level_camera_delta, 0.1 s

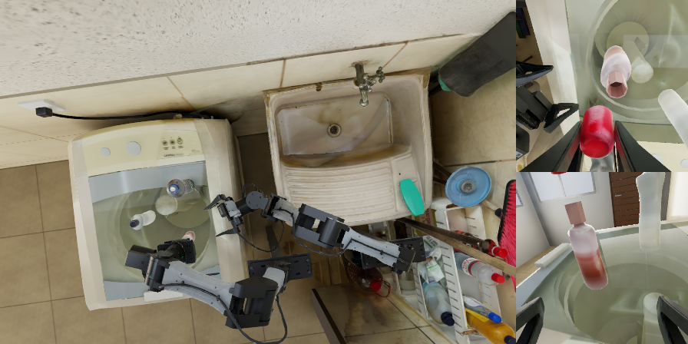R -147 1232 -125, -90 7 -44, -43 14 89, 97. L -223 1107 -184, 5 99 13, -99 7 -14, 27. Camera 1379, 0 100 4, 100 0 0

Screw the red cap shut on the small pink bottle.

R492506481514500511501 L487494492491504506473
